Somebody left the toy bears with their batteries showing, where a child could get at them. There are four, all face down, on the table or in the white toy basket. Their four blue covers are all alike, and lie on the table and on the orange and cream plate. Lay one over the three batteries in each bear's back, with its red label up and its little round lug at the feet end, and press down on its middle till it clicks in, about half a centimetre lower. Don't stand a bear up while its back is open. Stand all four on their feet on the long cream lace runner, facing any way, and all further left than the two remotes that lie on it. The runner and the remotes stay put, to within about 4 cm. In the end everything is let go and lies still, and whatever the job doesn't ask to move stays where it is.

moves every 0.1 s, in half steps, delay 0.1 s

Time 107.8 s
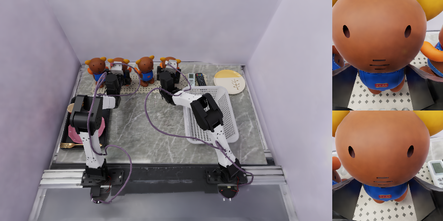C560 R508708442513511599599502487081 L435706436499510600600506500081

R498488500
R498492500
hold
R498504500
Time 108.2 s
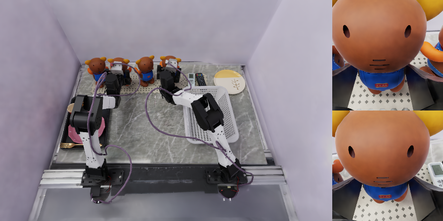C560 R508706442512510599599504487081 L435706436499510600600505500081

R498508500
R500508500
R500508500496500499490 L500504500498500500490
R500512500492498501490 L500506500494500501490
R500516500486498500490 L500514500490500500490
R500514502482498501490 L500520500486500500490
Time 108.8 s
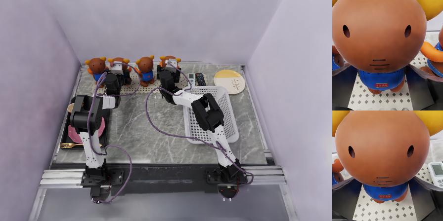C560 R508707442511511599599503488081 L436706436499510599600505500081

R502512502483498503490 L500528498488500500490
R503506507487500504490 L501532496490500500490
R505508505493500505490 L501536496492500501490
R507512505 L501542496494500501490
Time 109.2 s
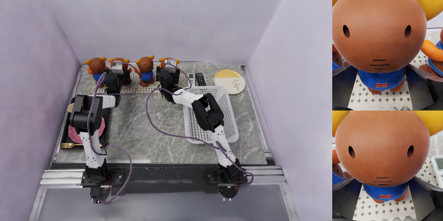C560 R506710441509520598600502490081 L436708437499513599600505500081

R507512507 L499544496494500501490
R507518507 L499548496494500501490
R509522508 L499548496494500501490
R509524508 L501548496494500501490
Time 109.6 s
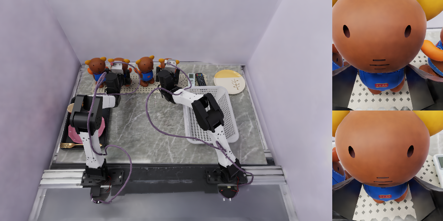C560 R506711441508521597600503491081 L436707437499513599600505500081

R509524508 L501548496494500501490
R509526506 L501548496494500501490
R509526506 L499550496494500501514
R511526506 L499554496494500501506
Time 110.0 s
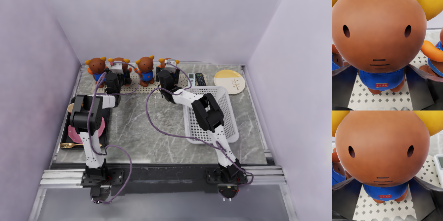C560 R506711441508521598600503491081 L436707437499513599600505500081

R511528506500504500514 L499554494492500501506
R511532506500504500506 L500556488490500500500
R510532504498504500506 L500576474479500503500
R511540498496504497500 L498588461473500504500
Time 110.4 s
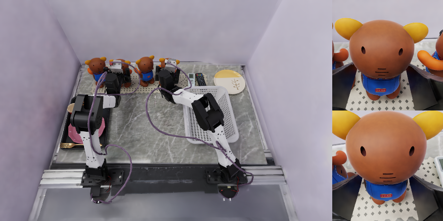C560 R505708441507517598599506492085 L436702438499503600600504501086

R513558484489504492500 L498598439471500503500
R513566472486504489500 L497598420469500503500
R512574449482504487500 L497582406471498503500
R515572436480504487500 L498552402475498502500
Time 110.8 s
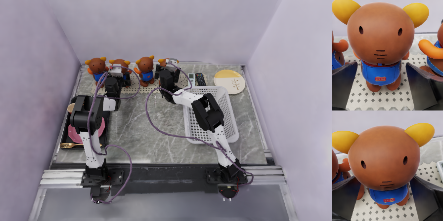C560 R505707442507513599599510491085 L435708433499506600600504500086

R512556419482504487500 L501520411479500503500
R506542418484504487500 L500512425479500503500
R508538430486504488500 L497524443477498502500
R511532445486506488500 L498550453471498503500
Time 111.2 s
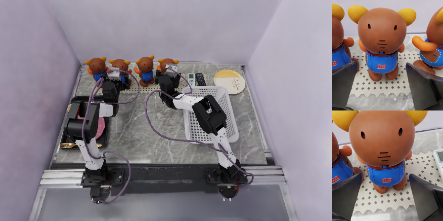C560 R505708434507515599599509492085 L436701425500503600600504500086

R517536458484506487500 L497582457463498504500
R520542463482506485500 L496598461459498505500
R520544465481506483500 L496598461459498505500
R518550466479504482500 L496592463461498506500
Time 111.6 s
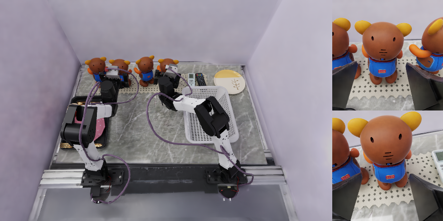C560 R504702429507512599599513491085 L436694423500499600600503500086

R515562470477504480500 L498594465463498506500
R517568470475502480500 L497596467463498504500
R519570473475504478500 L497600467463498504500
R519568471475504478500 L497600467463498506500
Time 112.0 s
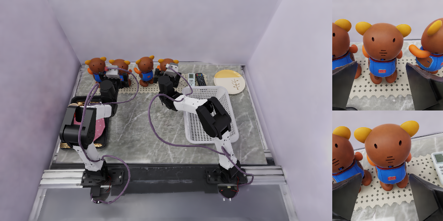C560 R504698427507510599599514491085 L436693422500499600600503500086

R517564472475502478500 L495600467463498506500
R517566472475502478500 L497592471465498504500
R516572474475502478500 L497570479473500504500
R516578476475502478500 L498548488479500503500
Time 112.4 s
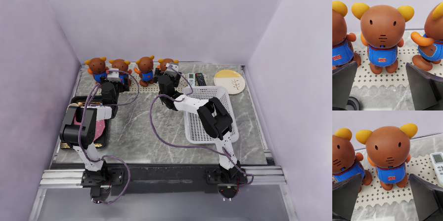C560 R504696427508510599599514491085 L436700419499508600600504500086

R516582478475502478500 L499532492486500502500
R516582478475502478500 L499522496489500502500
R516582478475502478500 L498512498
R515578480477502478500
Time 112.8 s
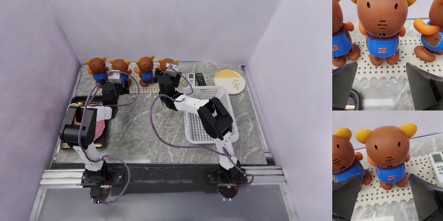C560 R504697426508512599599513491085 L435705418499516599600505500086

R513562484481502483500
R510544491486502488500 L500494502
R507532495489502490500 L500494502
R504524499495502495500 L500494502
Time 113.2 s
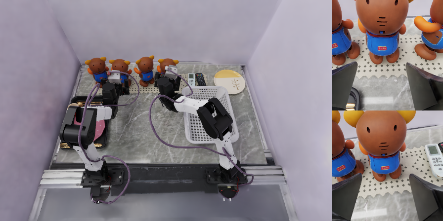C560 R506703424509518598599506490085 L435706418499517599600505500086

R502516500 L500494502
R500512502 L500494502
R498510502 L500494502
R498510502 L500494502
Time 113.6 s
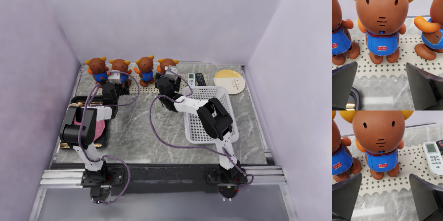C560 R506704423510520598599504489085 L435706418499517599600505500086

R498510502 L500494502
R498506502 L502494502
L502494502
R498494502 L500494502
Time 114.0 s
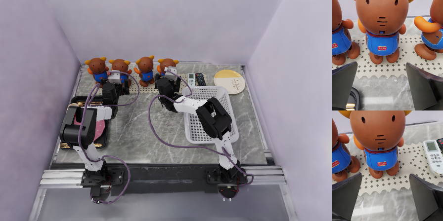C560 R506706423511520597599503489085 L435706418499517599600505500086

R498492502 L500494502
R498494502 L502494502
R498494502 L500496502
R498496500
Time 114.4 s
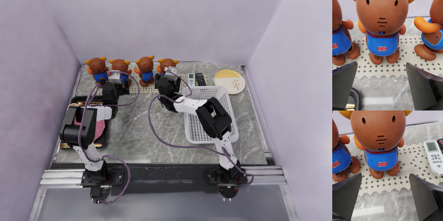C560 R506706423510520597599503489085 L435706418499516599600505500086

hold
hold
hold
hold
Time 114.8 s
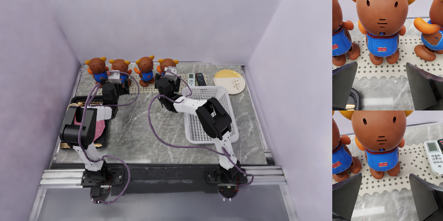C560 R506706423510520598599504489085 L435706418499516599600505500086

hold
hold
hold
hold
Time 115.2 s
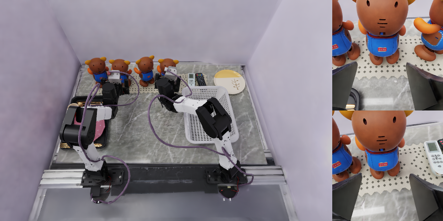C560 R506706423510520598599504489085 L435706418499516599600505500086

hold
hold
hold
hold
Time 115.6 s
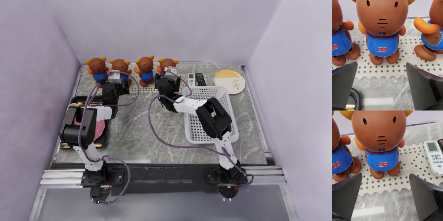C560 R506706423510520598599504489085 L435706418499516599600505500086

hold
hold
hold
hold
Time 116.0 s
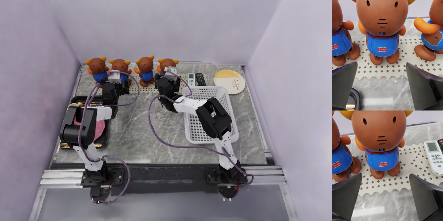C560 R506706423510520598599504489085 L435706418499516599600505500086

done
